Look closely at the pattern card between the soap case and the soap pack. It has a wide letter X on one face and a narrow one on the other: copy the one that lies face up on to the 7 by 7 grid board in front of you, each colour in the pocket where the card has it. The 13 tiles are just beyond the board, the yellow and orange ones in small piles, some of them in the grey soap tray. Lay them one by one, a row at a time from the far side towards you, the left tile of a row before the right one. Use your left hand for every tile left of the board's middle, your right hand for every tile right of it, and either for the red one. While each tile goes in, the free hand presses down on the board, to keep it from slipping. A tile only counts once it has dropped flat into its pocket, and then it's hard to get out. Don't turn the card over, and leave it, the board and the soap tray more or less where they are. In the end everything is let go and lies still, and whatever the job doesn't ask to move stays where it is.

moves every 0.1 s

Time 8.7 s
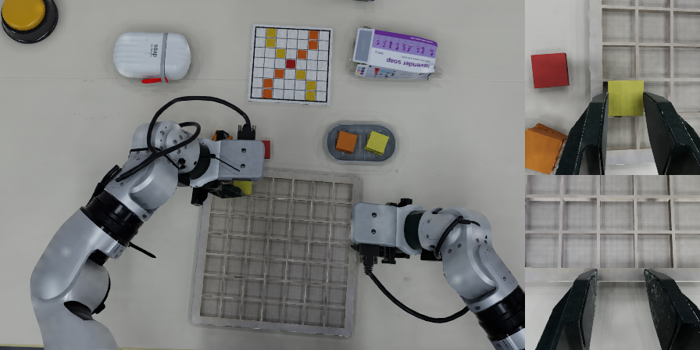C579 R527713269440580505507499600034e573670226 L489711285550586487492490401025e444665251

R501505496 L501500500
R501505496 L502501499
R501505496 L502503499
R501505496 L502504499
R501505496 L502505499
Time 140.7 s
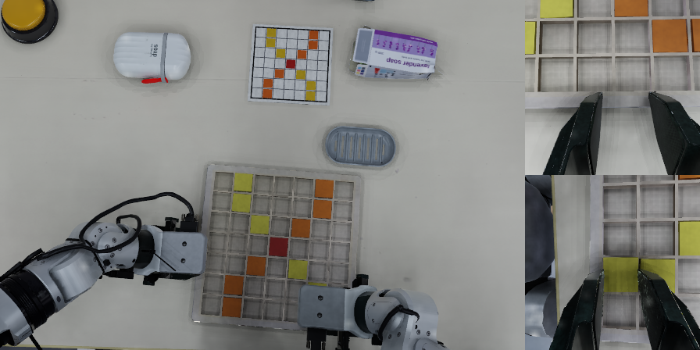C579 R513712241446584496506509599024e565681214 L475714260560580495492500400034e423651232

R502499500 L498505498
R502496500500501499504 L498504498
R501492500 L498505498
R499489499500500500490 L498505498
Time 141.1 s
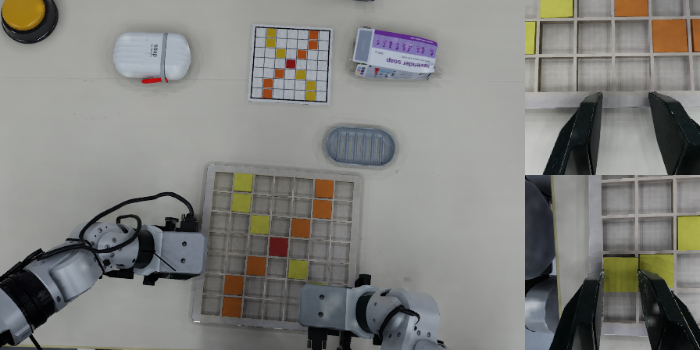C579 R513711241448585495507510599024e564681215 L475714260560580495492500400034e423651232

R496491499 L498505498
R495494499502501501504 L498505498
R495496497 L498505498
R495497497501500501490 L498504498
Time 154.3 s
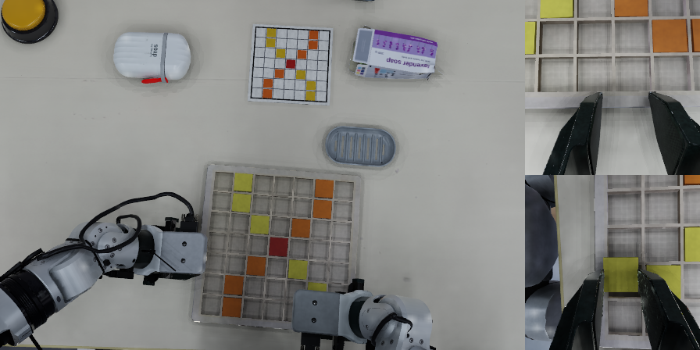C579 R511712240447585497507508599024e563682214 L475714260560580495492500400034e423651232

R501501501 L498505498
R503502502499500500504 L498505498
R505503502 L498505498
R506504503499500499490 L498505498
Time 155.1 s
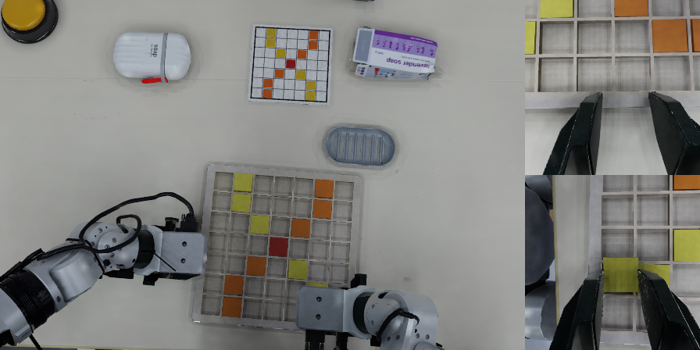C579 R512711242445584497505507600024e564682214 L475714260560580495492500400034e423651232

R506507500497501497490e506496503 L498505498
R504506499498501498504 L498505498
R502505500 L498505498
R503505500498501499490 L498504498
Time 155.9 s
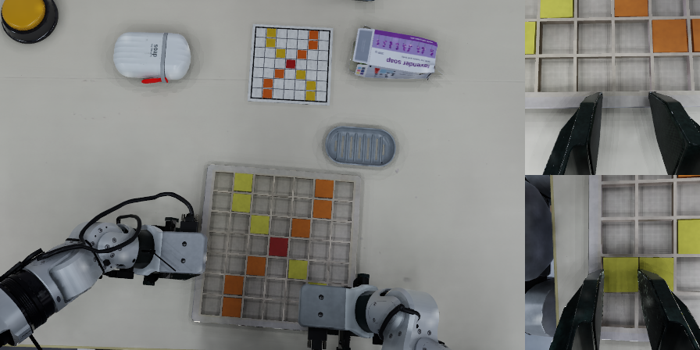C579 R513712242446584496506509599024e565681214 L475714260560580495492500400034e423651232

L498505498
R501501500500501499504 L498504498
L498505498
R501501500500500500490 L498505498
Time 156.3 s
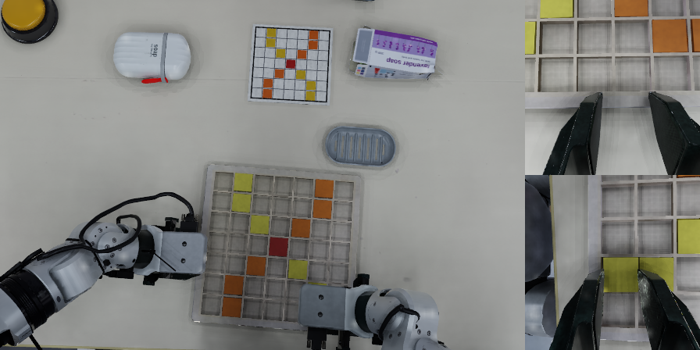C579 R513712242446584496506509599024e565681215 L475714260560580495492500400034e423651232

R501498500 L498505498
R501495500500500500504 L498505498
R500492500 L498505498
R498489499500499500490 L498504498
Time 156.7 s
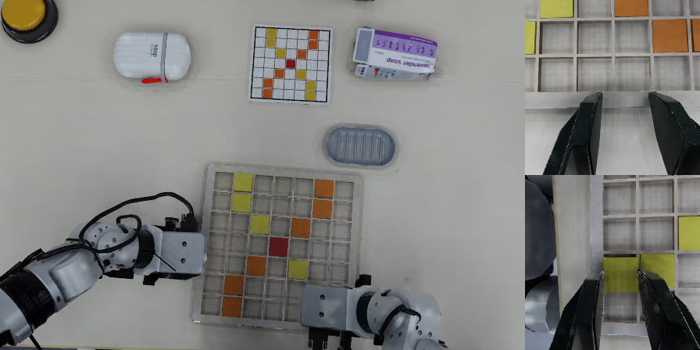C579 R514711241447585495507510599024e565681215 L475714260560580495492500400034e423651232

R496491499 L498505498
R495494499502500501504 L498505498
R494496498 L498504498
R494496497502500501490 L498504498
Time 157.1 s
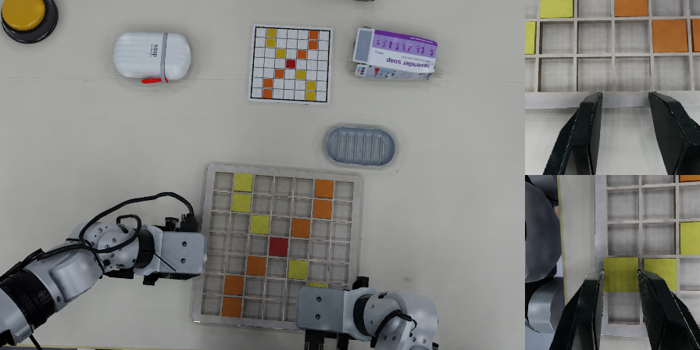C579 R512710241448585495507510599024e562683214 L475714260560580495492500400034e423651232

R496498498 L498505498
R498500500501500501504 L498505498
R498501501 L498505498
R498502501501500501490e505497504 L498505498
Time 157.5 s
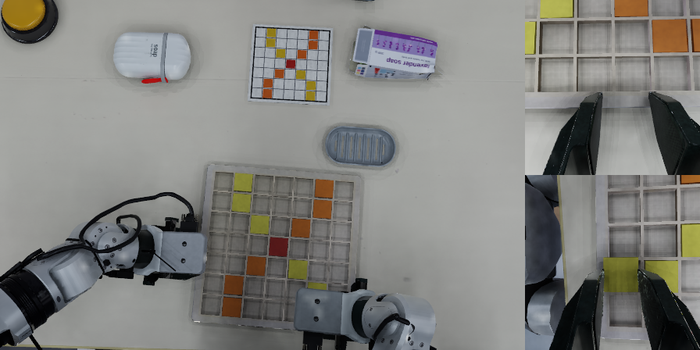C579 R512711241448585497508509599024e561683213 L475714260560580495492500400034e423651232

R498501500e505497504 L498504498
R497499498500499501504 L498505498
R496497499 L498505498
R497497500501499502490 L498505498
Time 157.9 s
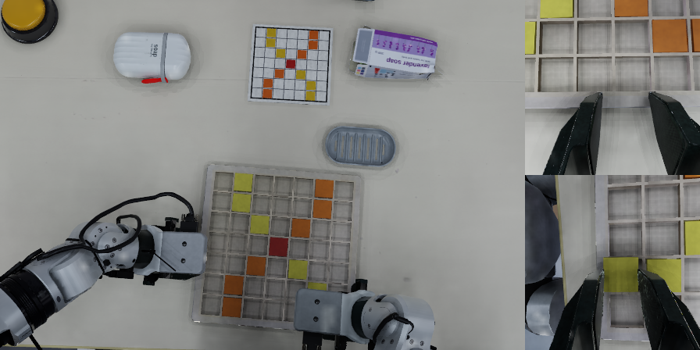C579 R512711240448585496508509599024e563683214 L475714260560580495492500400034e423651232

R497497500 L498505498
R497497500501499502504 L498505498
R498498500 L498505498
R499498500500500501490 L498505498
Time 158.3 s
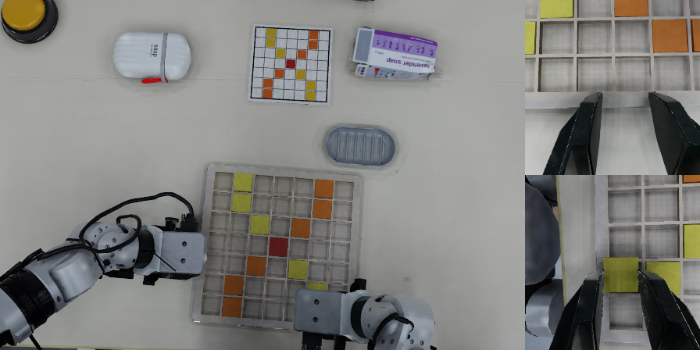C579 R512711240447585496507509599024e562683214 L475714260560580495492500400034e423651232

R499498500 L498504498
R499498500500500500504 L498504498
R499498500 L498505498
R499498500501499501490 L498505498
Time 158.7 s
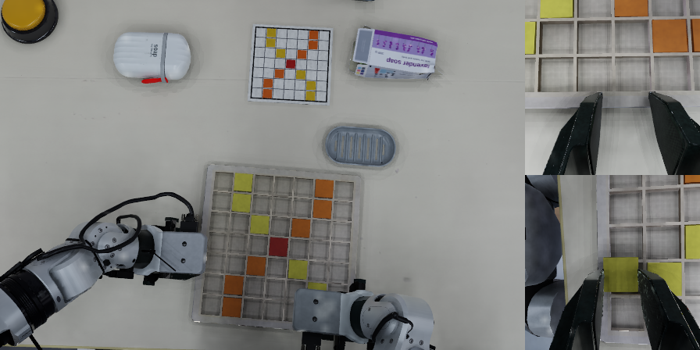C579 R512711240447585496507510599024e562683214 L475714260560580495492500400034e423651232

L498505498
R499498501501500501504 L498504498
R499498500 L498505498
R499498500500500501490 L498504498
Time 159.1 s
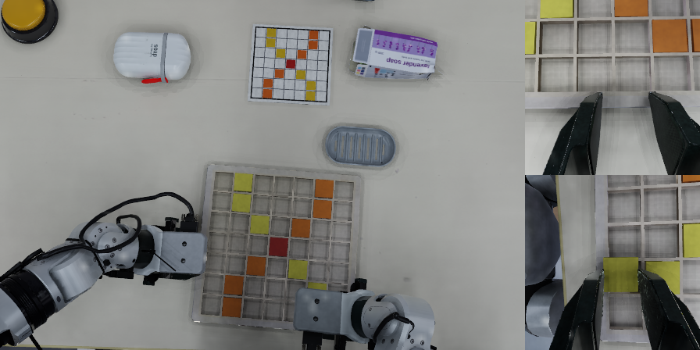C579 R512711240447585496508509599024e562683214 L475714260560580495492500400034e423651232

R499498499 L498505498
R499498500501499501504 L498505498
R499498500 L498505498
R499499500500500500490 L498505498
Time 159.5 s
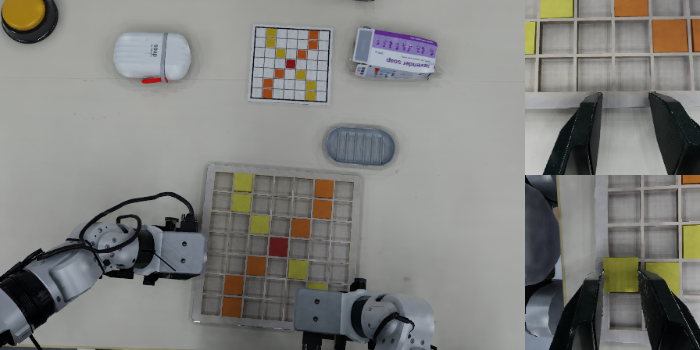C579 R512711240447585496507509599024e562683214 L475714260560580495492500400034e423651232

L498505498
R499499499500500500504 L498505498
L498504498
R499498501501500500490 L498504498
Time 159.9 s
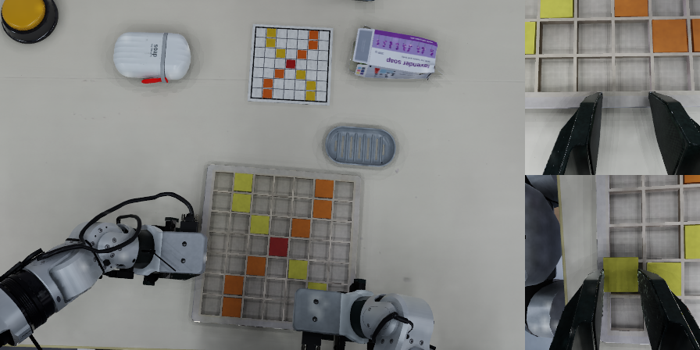C579 R512711240447585496508510599024e562683214 L475714260560580495492500400034e423651232

R499498501 L498505498
R499498500501500501504 L498505498
L498505498
R499498500501499501490 L498504498
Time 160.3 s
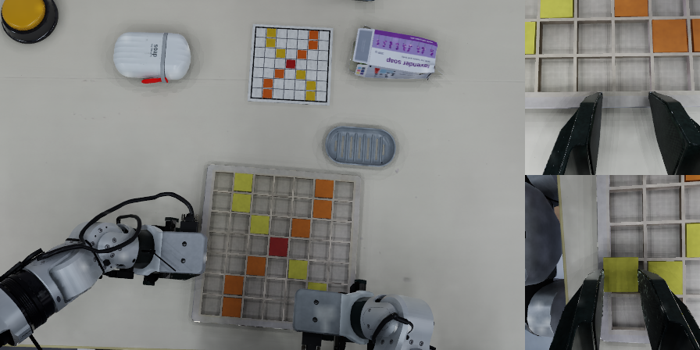C579 R512711240448585496508510599024e562683214 L475714260560580495492500400034e423651232

R499497501 L498505498
R499498501501499501504 L498505498
R499498500 L498504498
R499499499500500501490 L498505498
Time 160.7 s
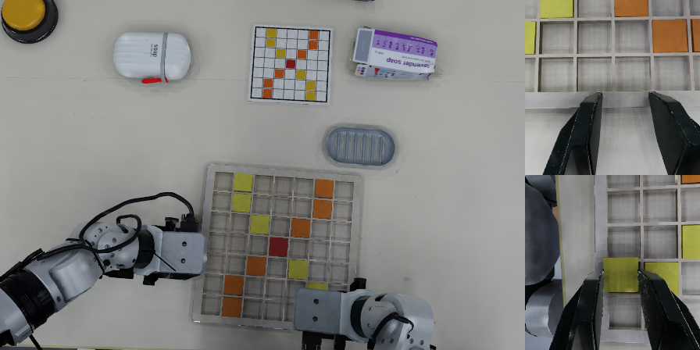C579 R512711240447585496507509599024e562683214 L475714260560580495492500400034e423651232

L498505498
R498499498500500501504 L498505498
R497499499 L498504498
R497500499500499501490 L498505498
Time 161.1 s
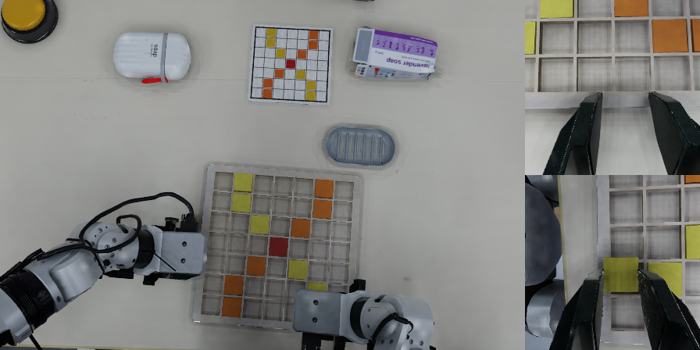C579 R512711240447585496507509599024e562683214 L475714260560580495492500400034e423651232

R498502499 L498505498
R499503500500499500504 L498505498
R500504500e503498502 L498504498
R500504500500501499490e504498503 L498505498
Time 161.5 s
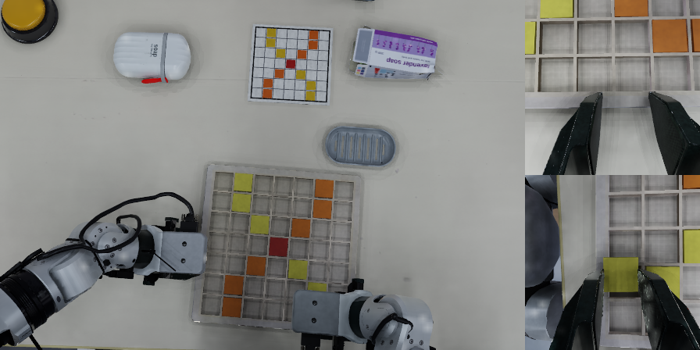C579 R511711240447585497506508599024e562683214 L475714260560580495492500400034e423651232

R500504498 L498505498
R500502499499500500504 L498505498
L498504498
R502501502500500500490 L498505498
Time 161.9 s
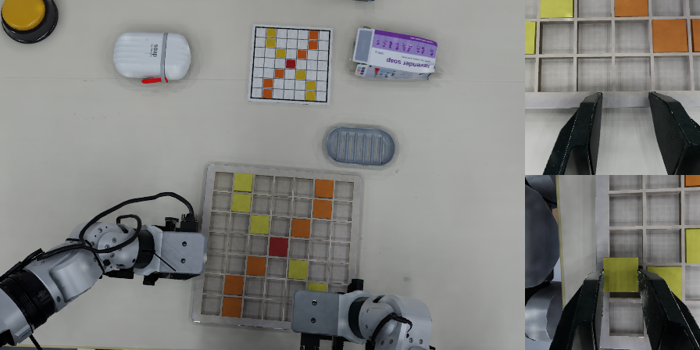C579 R511712240446584497507508599024e563682214 L475714260560580495492500400034e423651232

R503502502 L498505498
R504503503499501499504 L498505498
R505503503 L498505498
R506504503499501499490 L498505498
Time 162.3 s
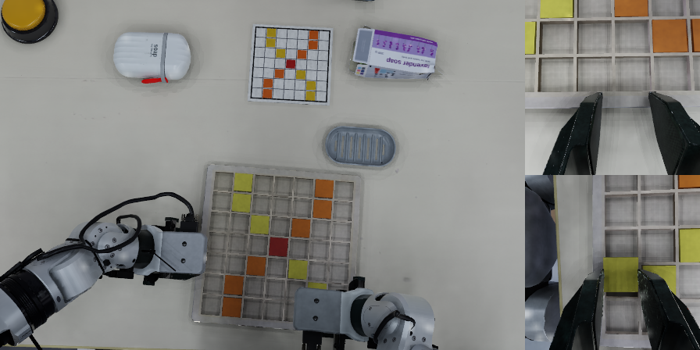C579 R511711241446584497507507600024e563682214 L475714260560580495492500400034e423651232

R506505503 L498504498
R506506502498501498504e506496503 L498505498
R506507501498501497500e506496505 L498505498
R505507500498501497490 L498504498
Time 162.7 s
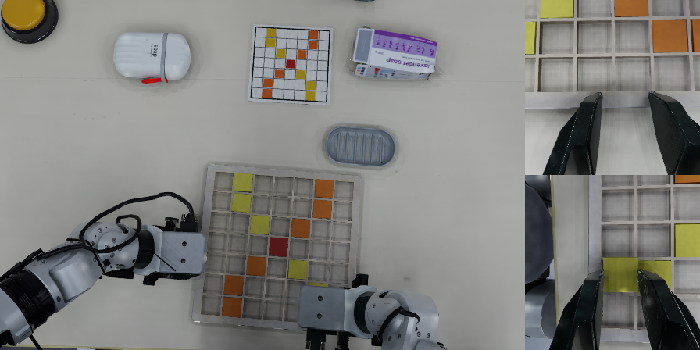C579 R512711242446584497506507600024e565681214 L475714260560580495492500400034e423651232

R503505499 L498505498
R503504500498501498504 L498505498
R503504500 L498505498
R503504500499501499490 L498505498
